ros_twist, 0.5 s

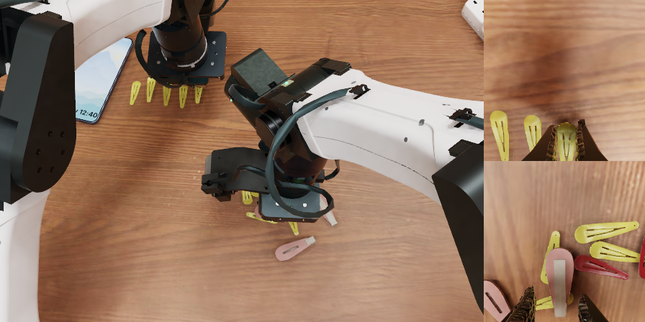R 259 -17 31, -1 14 -99, 100 5 0, 29. L 450 109 24, 18 1 -98, 0 -100 -1, 12. Camera -6 -24 699, 44 8 -90, 7 -100 -6

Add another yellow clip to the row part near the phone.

right_twist: {linear: {x: -0.001, y: -0.001, z: -0.001}, angular: {x: 0.00, y: 0.00, z: 0.00}}
right_gripper: {position: 0.028}
left_twist: {linear: {x: -0.001, y: 0.001, z: -0.001}, angular: {x: 0.00, y: 0.00, z: 0.00}}
left_gripper: {position: 0.000}
